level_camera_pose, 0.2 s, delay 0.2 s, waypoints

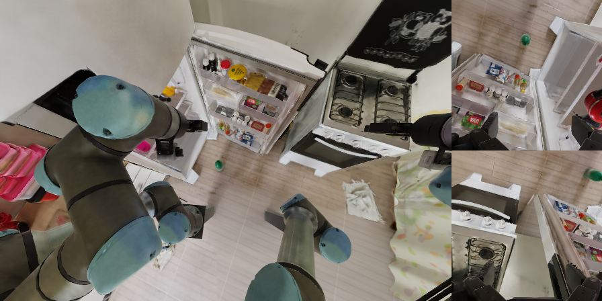R 475 440 211, 4 89 46, -99 -2 11, 87. L -146 431 226, 0 92 39, -100 -1 3, 88. Camera 850, -4 95 32, 100 4 0
R619610303504589546401498511087 L464608307500592539400499503088

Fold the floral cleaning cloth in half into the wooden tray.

L456606292499597524400501495088
